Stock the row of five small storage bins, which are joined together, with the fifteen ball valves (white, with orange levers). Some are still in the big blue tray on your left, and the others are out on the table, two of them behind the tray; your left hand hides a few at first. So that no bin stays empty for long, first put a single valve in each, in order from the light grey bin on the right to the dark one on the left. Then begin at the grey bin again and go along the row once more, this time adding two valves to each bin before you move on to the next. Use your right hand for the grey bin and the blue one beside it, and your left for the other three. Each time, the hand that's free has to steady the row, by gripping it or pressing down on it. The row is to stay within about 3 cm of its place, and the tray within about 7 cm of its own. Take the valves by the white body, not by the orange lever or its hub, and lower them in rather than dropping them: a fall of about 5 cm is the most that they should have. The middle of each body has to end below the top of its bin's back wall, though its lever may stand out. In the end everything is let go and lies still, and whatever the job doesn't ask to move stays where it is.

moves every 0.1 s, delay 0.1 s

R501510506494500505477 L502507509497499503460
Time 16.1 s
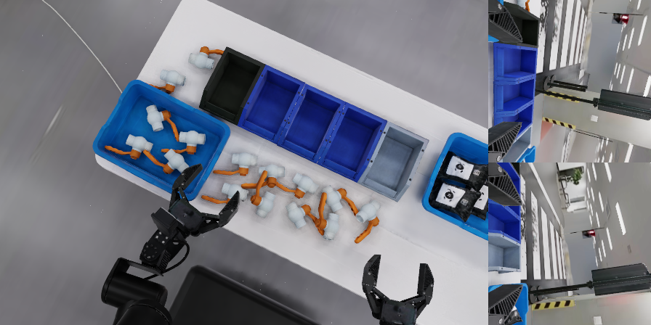C579 R595791259517499598597514483108e546778121 L496794302561512579579483442108e434775170

R501519512488501509477 L504514519495499505460
R502517515487502510481e527507503 L506513525495499506460e480514536
R501518516487501510492e534510506 L505516528494498507460e476513543
R499520517486500509500 L509518526493500508472
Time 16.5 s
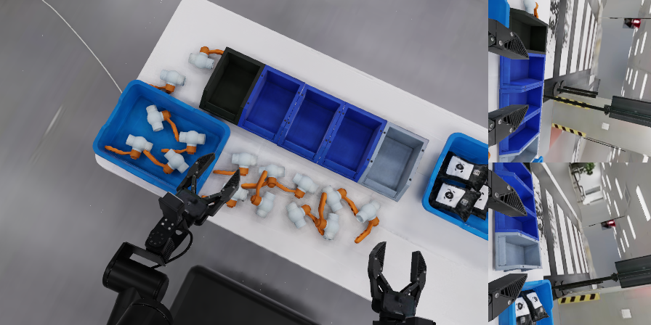C579 R596800263519519596594524477085e550780123 L497800310557523579582484445065e431779179

R500518517486502510500 L509517527493499507482
R502516517487504510500e522517530 L508515529494499507493e494512545
R504516517487505509500e524517534 L507516529493499507500e494510548
R503520517486504509500 L507517528493499507500
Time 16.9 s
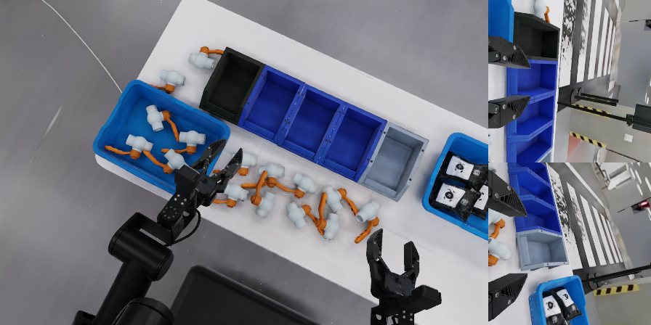C579 R595810268518543589589532467085e558786133 L499808321552537577585487449043e428784196

R503519518486504509500 L508516528494498507500
R505519518486506509500e507513553 L508517528494498507500
R505519518486507509500e509509552 L508516528493499507500e512505544
R506521517486506508500 L507517529493499507500e513502545
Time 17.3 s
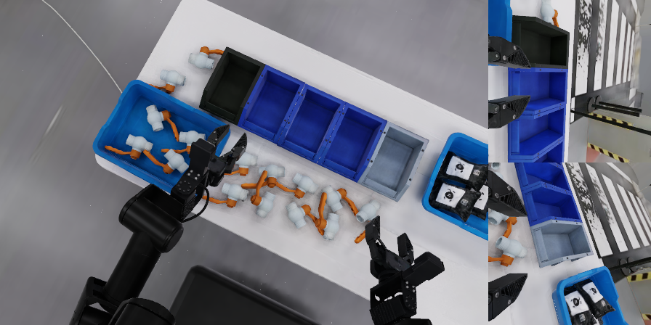C579 R595820274517564575581535453085e562792153 L501816331545551573587491452043e432788213

R504520517486507508500 L506516530494498507500
R504521516486507508500e521498537 L508517528493498507500
R502521516487506507500 L508517528493498507500
R503518513489506505500 L508517528494498507500
